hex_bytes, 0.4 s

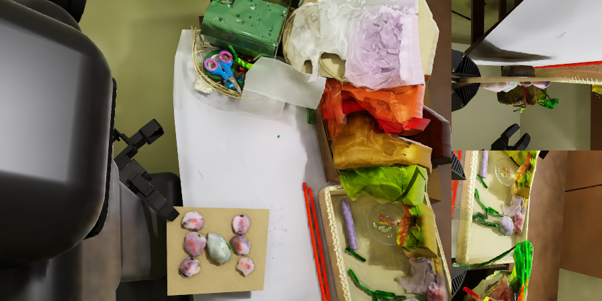R 168 682 -122, 77 61 18, 23 1 -97, 94. L -117 878 121, 72 -1 -69, -1 -100 0, 6. Camera 922, 0 96 29, 100 0 0

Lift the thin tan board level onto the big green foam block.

8008008008008008000009EB996654809886808FFF
